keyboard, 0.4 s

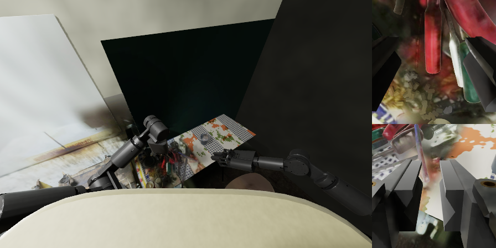R 159 622 343, -69 58 44, 54 0 84, 14. L -141 712 377, 1 100 4, 99 0 -16, 50. Base. Camera 771, 0 73 68, 100 0 0

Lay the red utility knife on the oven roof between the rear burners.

L> a3 f19 s5 x27
